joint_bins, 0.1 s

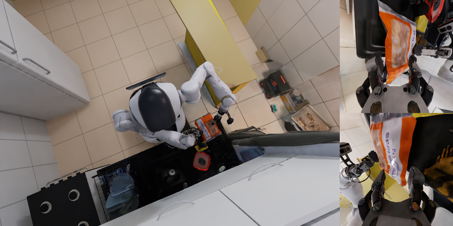R joints -64 -109 44 -71 -34 40 62, 256 283 160, -14 72 -68, -5 -69 -72, 63. L joints 133 -48 -125 -101 -8 -14 -63, 231 425 166, 44 -53 -72, 21 -72 66, 67. Camera 273 -22 1631, -18 8 -98, 39 92 0

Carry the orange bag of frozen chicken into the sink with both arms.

128 127 128 129 127 128 127 133 127 128 130 128 129 129 129 144
